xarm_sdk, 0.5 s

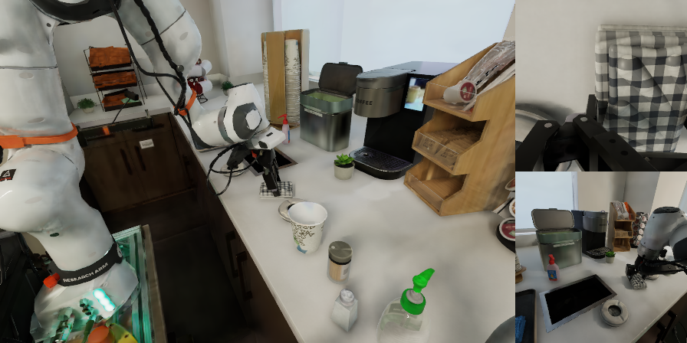R 524 66 22, 20 -15 -97, 54 84 -2, 68. Camera 202 -547 484, 34 80 -49, 90 -43 -9
arm.set_servo_cartesian([524.0, 65.5, 21.6, -178.9, 14.3, 147.7])
arm.set_gripper_position(653)

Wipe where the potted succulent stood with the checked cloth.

arm.set_servo_cartesian([466.2, 60.2, 21.6, -179.5, 13.8, 147.9])
arm.set_gripper_position(265)
